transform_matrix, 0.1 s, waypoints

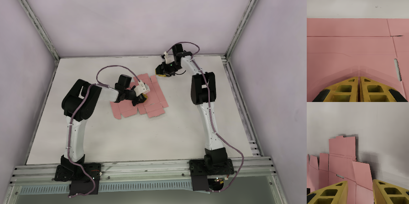R 552 -87 48, 16 71 -69, 27 -70 -66, 25. L 403 -8 14, 23 -75 -62, -95 -30 0, 0. Camera -179 -23 900, 53 -3 -85, -4 -100 1
right matrix: 0.949 0.273 0.156 0.552 0.085 -0.699 0.710 -0.087 0.303 -0.661 -0.687 0.048; gripper: 0.025
left matrix: 0.184 -0.955 0.233 0.403 -0.587 -0.297 -0.753 -0.008 0.788 0.002 -0.616 0.014; gripper: 0.000

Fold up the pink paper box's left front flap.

right matrix: 0.946 0.276 0.169 0.556 0.087 -0.719 0.690 -0.083 0.312 -0.638 -0.704 0.018; gripper: 0.026
left matrix: 0.196 -0.954 0.225 0.403 -0.595 -0.298 -0.746 -0.008 0.780 0.012 -0.626 0.012
